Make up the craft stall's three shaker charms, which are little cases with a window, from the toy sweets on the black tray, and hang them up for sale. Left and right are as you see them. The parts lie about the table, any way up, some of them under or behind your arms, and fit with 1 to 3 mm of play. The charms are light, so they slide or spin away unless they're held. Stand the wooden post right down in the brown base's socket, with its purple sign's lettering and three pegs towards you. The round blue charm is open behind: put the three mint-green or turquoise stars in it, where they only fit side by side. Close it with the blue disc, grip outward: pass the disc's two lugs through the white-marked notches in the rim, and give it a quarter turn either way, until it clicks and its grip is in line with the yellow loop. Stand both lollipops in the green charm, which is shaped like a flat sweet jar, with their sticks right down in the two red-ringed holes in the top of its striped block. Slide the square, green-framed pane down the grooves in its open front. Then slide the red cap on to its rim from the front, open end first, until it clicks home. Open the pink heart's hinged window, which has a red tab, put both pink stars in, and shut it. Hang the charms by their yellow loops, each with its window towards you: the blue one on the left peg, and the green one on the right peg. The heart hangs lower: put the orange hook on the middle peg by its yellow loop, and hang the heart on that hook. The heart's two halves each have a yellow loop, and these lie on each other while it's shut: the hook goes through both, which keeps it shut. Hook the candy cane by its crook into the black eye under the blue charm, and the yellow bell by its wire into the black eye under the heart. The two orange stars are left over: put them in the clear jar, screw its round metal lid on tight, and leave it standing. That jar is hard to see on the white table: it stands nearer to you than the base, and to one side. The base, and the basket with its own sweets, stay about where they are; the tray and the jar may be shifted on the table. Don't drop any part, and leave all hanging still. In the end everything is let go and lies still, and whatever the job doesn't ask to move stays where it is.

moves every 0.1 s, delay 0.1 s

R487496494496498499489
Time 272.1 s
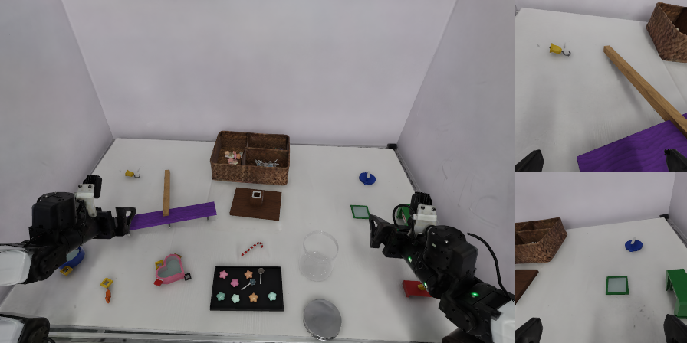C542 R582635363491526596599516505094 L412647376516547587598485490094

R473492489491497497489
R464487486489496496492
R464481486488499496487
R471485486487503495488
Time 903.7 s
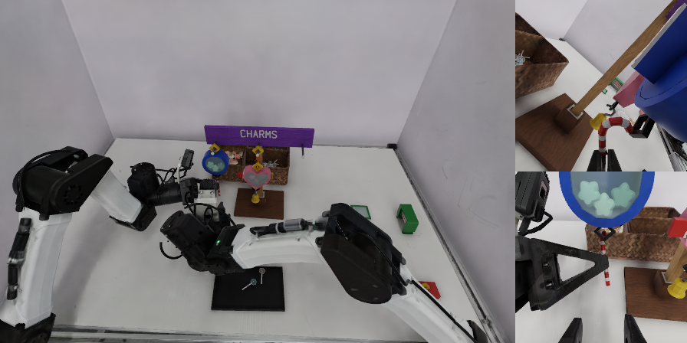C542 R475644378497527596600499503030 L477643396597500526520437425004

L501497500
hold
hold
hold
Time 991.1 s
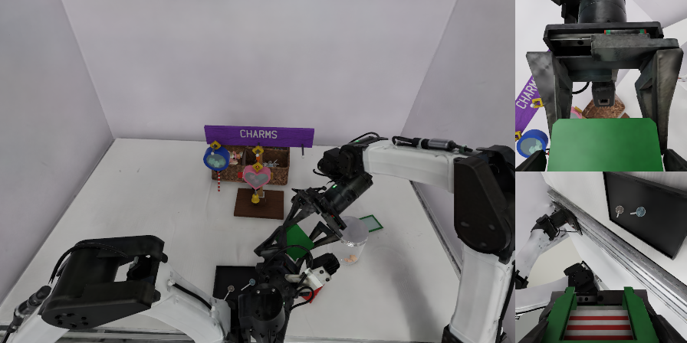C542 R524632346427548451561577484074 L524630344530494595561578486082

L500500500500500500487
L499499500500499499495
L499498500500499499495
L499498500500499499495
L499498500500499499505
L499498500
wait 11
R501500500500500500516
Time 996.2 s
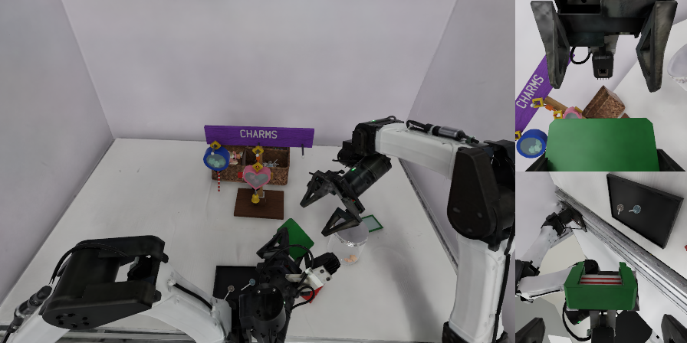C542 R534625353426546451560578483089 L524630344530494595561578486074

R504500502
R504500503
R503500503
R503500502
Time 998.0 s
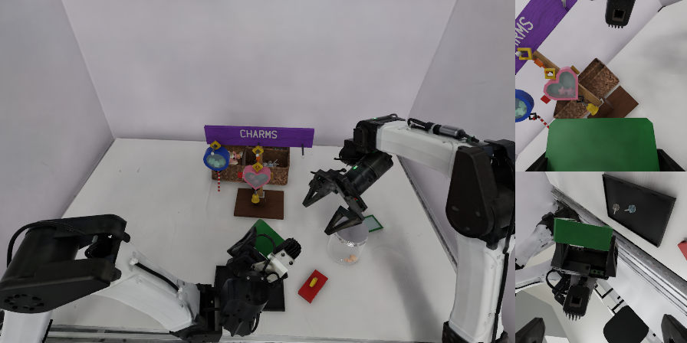C542 R535625354427548451561577484089 L506639350525512596572564473074

L454508513481487481500
L454508512481485480500
L454510511482484481500
L454511510482482483500
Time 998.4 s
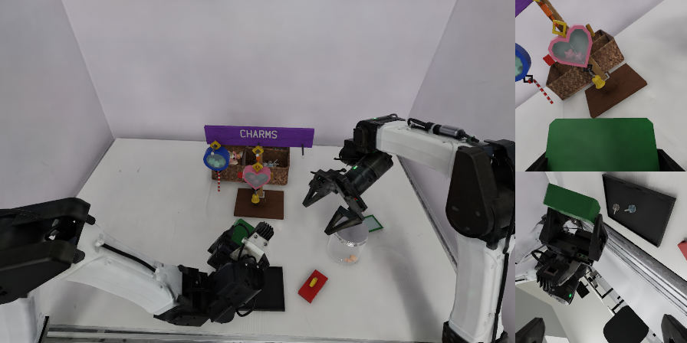C542 R535625354427548451561577484089 L494642354517527595584546472074

L454511509483481484500
L454509508485479484500
L456505508486478484500
L459502508488477484500
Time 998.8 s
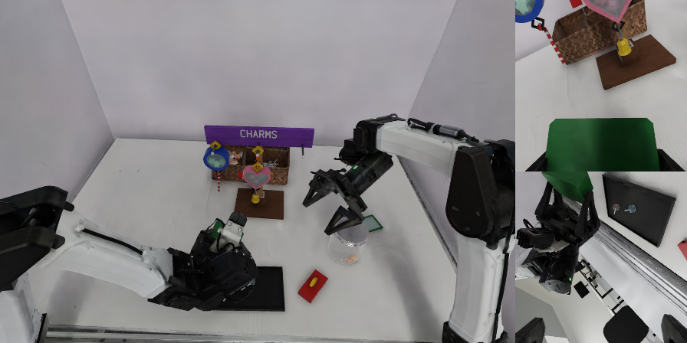C542 R535625354427548451561577484089 L481649357504542591593532481074

L462498509489476483500
L465494510491475483500
L467492510493475483500
L467491510494474484500
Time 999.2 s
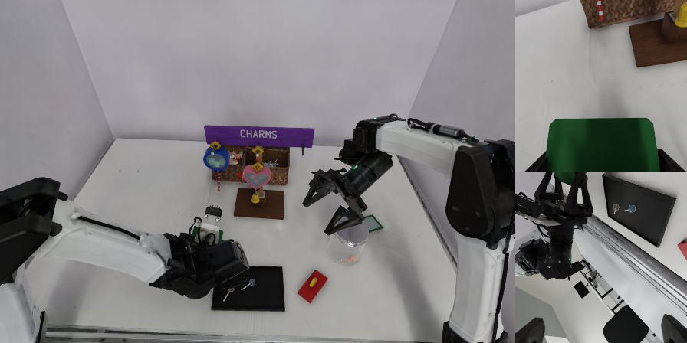C542 R535625354427548451561577484090 L470654360489554583598521500074

L467491509495474486500
L468491509496474487500
L469492509497473488500
L468495509497473490500
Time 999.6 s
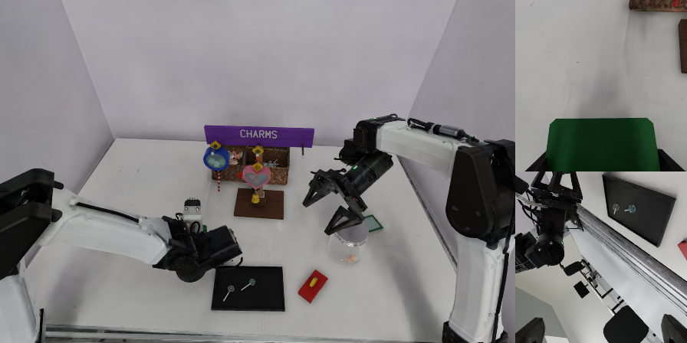C542 R535625354427548451561577484090 L461656362478561576597511520074

L468497509498473491500
L467500508498472494500
L466504507498472496500
L467503506498472497500
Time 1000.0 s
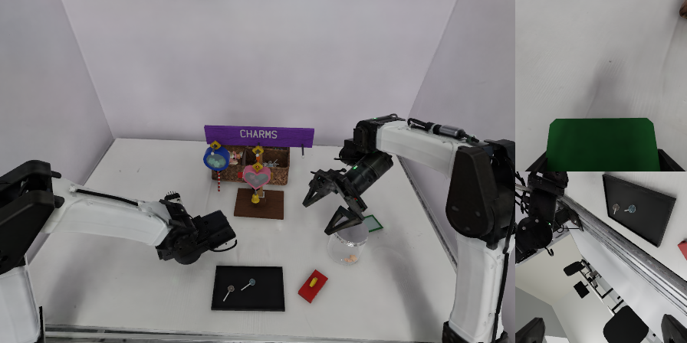C542 R535625354427548451561577484090 L452658366464568564588502547074

L467502506499472498500
L467501505500473499500
L469502505501474500500
L476499502501481501500
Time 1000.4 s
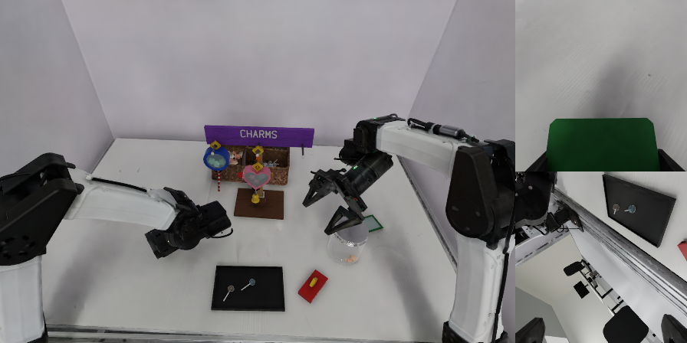C542 R535625354427548451561577484089 L444661368454571553575500566074

L484502500501488503500
L491504499502493503500
L493506500502496504500
L494506500502497504500
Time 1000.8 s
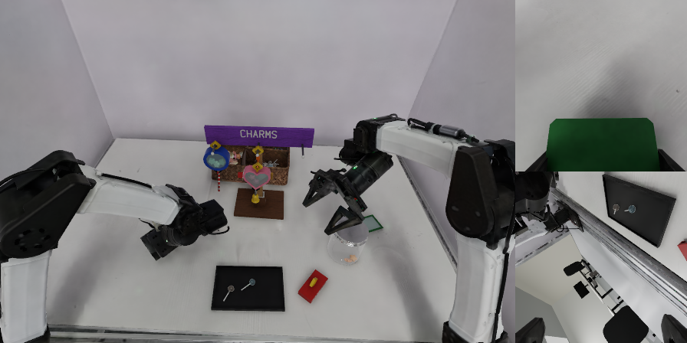C542 R535625354427548451561577484089 L440664368448572546566500575074

L495503501502498503500
L495502501502498503500
L494504500502499503500
L493506500502499504500
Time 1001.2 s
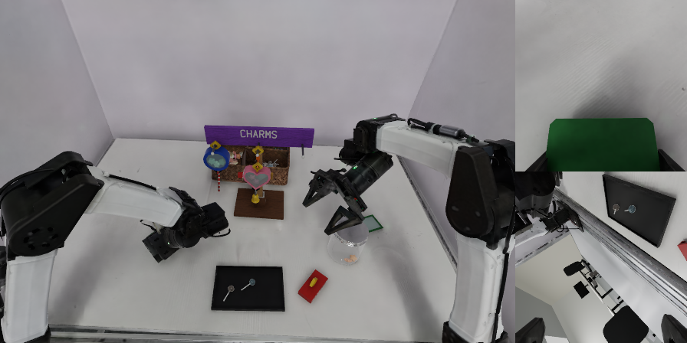C542 R535625354427548451561577484090 L440666368448572546565498576074

L492507499501499504500
L491505498501499505500
L491503498500499505500
L491502498500499505500
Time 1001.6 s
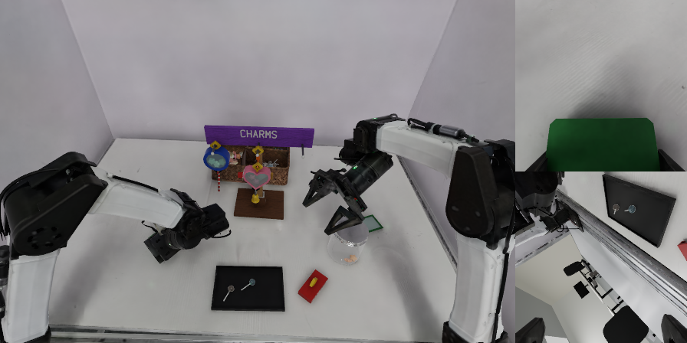C542 R535625354427548451561577484090 L441667369449572546565497576074

L491502498500499505500
L491502498500499505500
L491502498500499505500
L491502498500499505500
L492502497500499504500
L493502497500499503500
L495501496
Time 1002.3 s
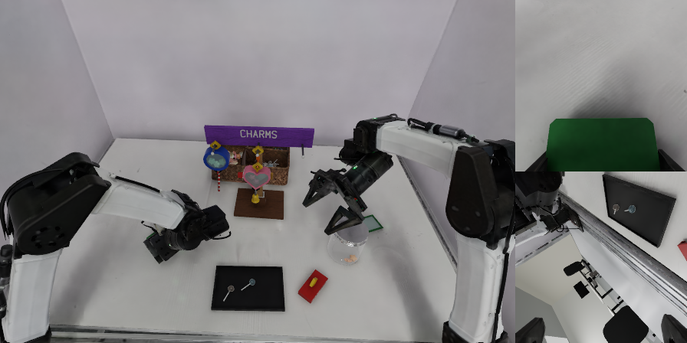C542 R535625354427548451561577484090 L440668369447570547565498576074

L496501496
L497501496
L497501497
L498502497
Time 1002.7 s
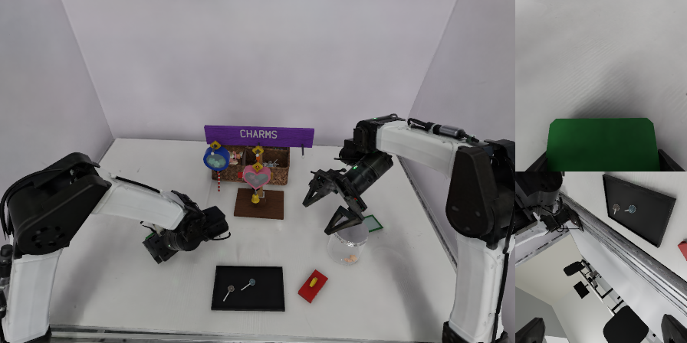C542 R535625354427548451561577484090 L439668369446569548564498577074

L498502497
L498502497
L499501497
L499501498
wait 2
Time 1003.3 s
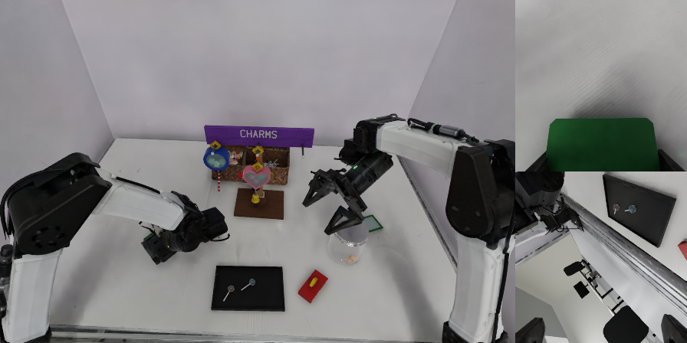C542 R535625354427548451561577484090 L438668368445569547564499577074

hold
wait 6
L502501500499500499516
L502501500499500499516
L501499501500500500512
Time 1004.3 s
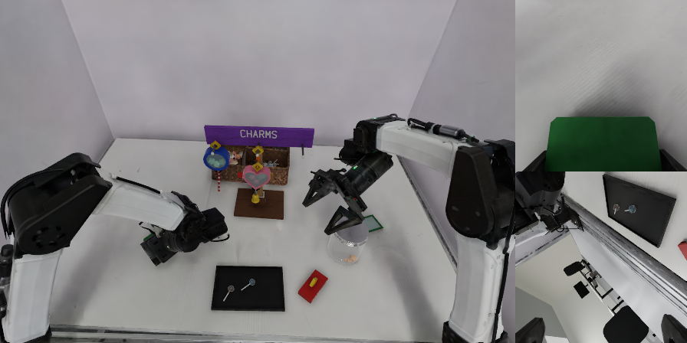C542 R535625354427548451561577484090 L438670367445571544564502577089

L501494504
L501492505504501500500
L501492506504501500500
L502493506504501500500
L502493505504501500500
L502493505503501500500
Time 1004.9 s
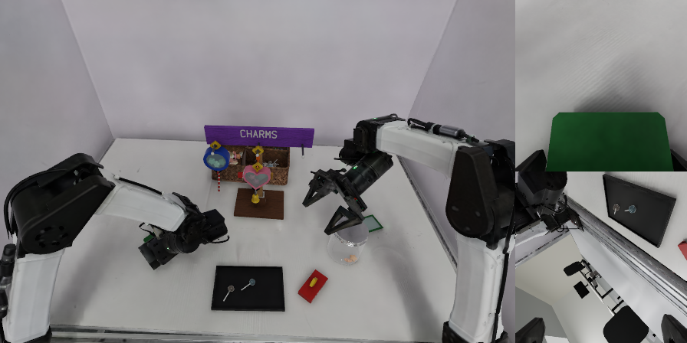C542 R535625354427548451561577484090 L438670367445571544564502577089

L502494505503500500500
L502495504
L503495503
L503496503
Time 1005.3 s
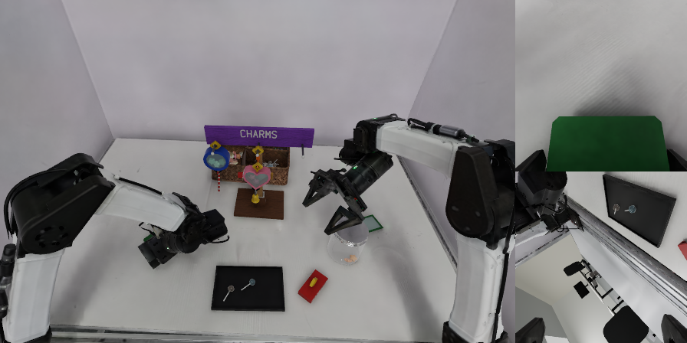C542 R535625354427548451561577484090 L438669367444569545564502577089

L503497502
L503497502
L503497502
L503497502
L503497502
L501498501
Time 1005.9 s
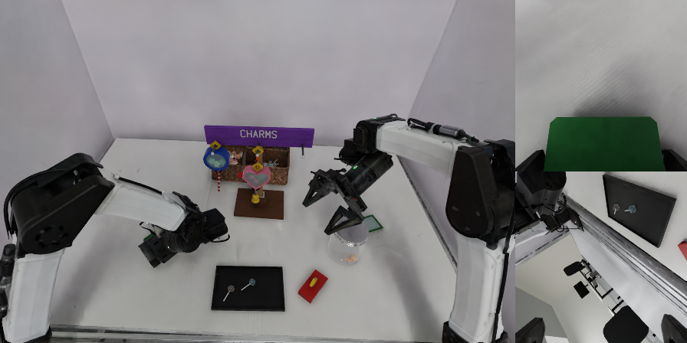C542 R535625354427548451561577484090 L438668368445569546564501577089

hold
hold
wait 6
L504494495
L509487491500501500500
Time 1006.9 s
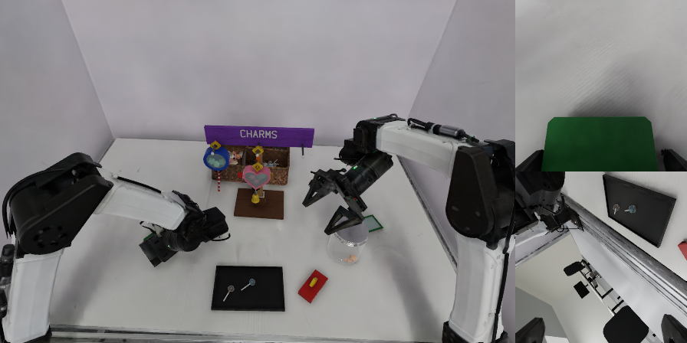C542 R535625354427548451561577484090 L438668368445569546564501577089

L514478488
L518471486
L517472486499504500500
L512475485496507502500
